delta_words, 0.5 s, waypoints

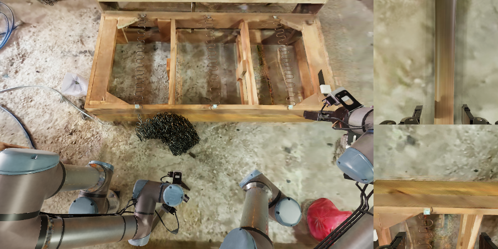R 495 633 233, -2 89 45, -100 -2 0, 88. L -43 1013 -65, 0 100 0, -82 0 58, 52. Camera 1044, 1 96 28, 100 -1 0

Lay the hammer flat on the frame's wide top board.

L left 2 down 15 away 1 tipaway 0 close 41
